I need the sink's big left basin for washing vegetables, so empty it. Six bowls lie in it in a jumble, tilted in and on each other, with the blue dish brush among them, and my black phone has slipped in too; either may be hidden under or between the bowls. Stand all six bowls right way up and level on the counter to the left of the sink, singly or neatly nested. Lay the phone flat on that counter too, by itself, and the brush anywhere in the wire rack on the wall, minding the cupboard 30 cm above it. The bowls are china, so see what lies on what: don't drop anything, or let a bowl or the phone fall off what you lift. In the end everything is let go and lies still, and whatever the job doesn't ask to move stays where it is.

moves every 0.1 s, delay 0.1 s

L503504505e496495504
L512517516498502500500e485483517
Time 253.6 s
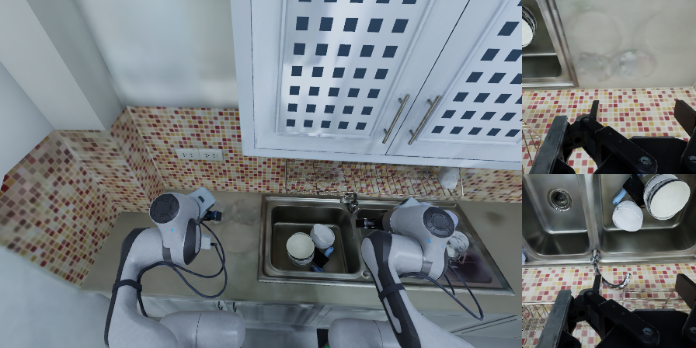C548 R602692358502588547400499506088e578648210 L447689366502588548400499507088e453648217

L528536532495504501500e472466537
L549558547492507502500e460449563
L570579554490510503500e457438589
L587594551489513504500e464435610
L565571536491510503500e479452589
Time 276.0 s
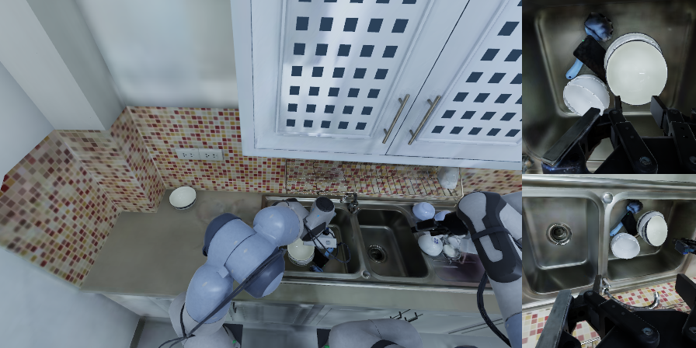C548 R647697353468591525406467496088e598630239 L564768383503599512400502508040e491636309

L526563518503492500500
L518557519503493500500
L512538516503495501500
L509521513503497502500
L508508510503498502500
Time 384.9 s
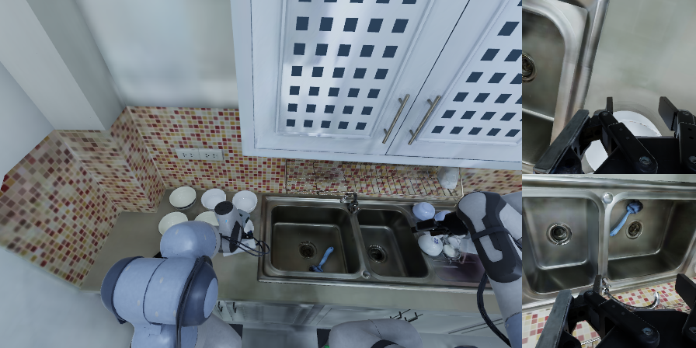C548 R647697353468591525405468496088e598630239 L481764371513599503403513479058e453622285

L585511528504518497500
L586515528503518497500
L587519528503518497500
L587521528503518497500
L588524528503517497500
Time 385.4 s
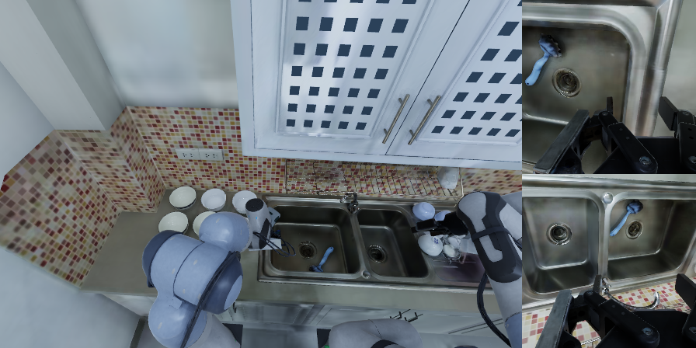C548 R647697353468591525405468496088e598630239 L513766375518598503402518501058e466624295

L588526528503517497500
L588529528503517496500
L588532527503517495500
L587537526503517495500
L586541526503517495500
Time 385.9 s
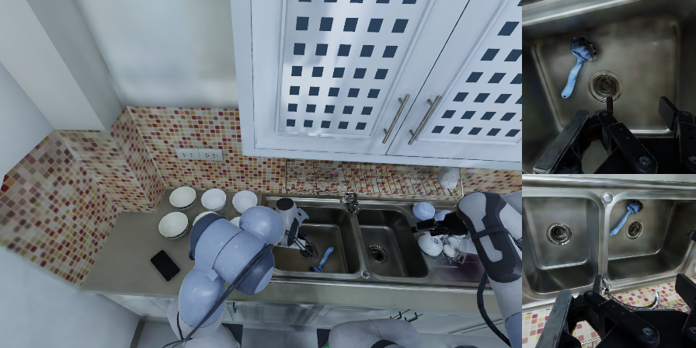C548 R647697353468591525405468496088e598630239 L544774380520598501405519523058e484633308

L585547525503517494500
L584551524502517494500
L579558523502517494500
L575562522502517494500
L565564520503516494500
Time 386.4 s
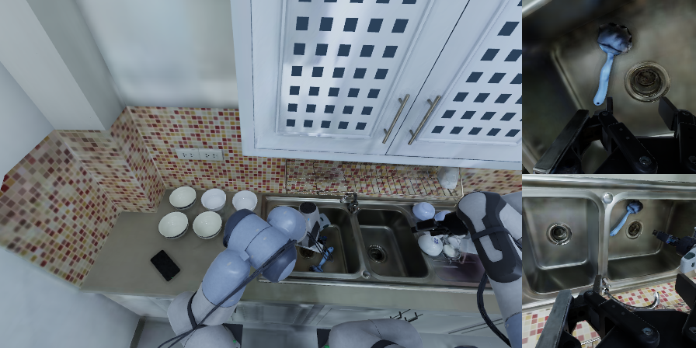C548 R647697353468591525405468496088e598630239 L572791384523597498412522543058e500650321

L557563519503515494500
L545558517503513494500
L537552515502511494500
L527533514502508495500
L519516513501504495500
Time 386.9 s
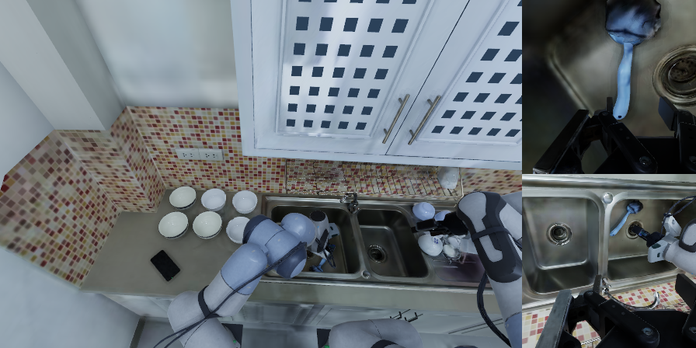C548 R647697353468591525405468496088e598630239 L587813386525597495421523557058e510671329

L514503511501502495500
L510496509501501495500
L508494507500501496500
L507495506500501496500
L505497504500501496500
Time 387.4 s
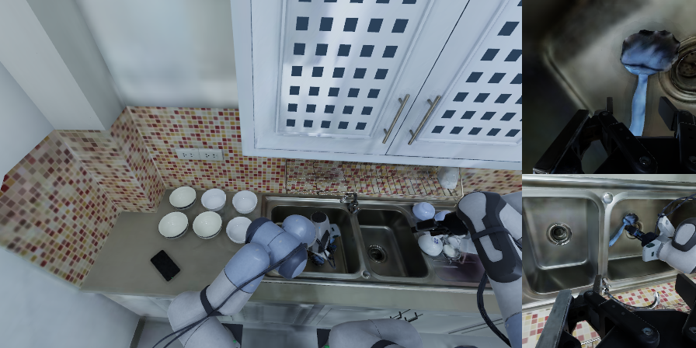C548 R647697353468591525406468496088e598630239 L590816388526596496423524559058e512677331

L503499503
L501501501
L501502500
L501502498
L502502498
